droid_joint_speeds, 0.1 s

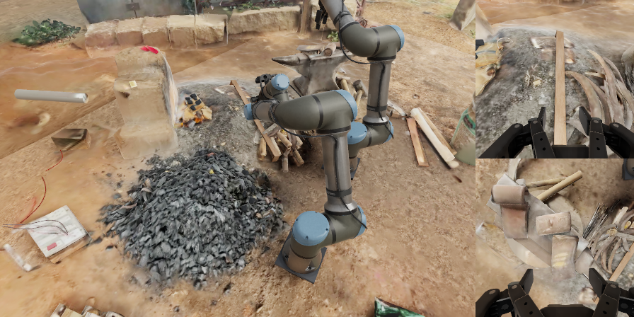R joints -132 -111 -47 -110 90 143, 370 -808 615, 0 0 -100, 9 100 0, 87. L joints -133 -124 -89 -17 94 -4, 517 -350 341, 52 -41 -75, -61 -79 0, 57. Camera -45 898 1289, 34 -61 -71, -87 -49 0

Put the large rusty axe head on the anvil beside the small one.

done
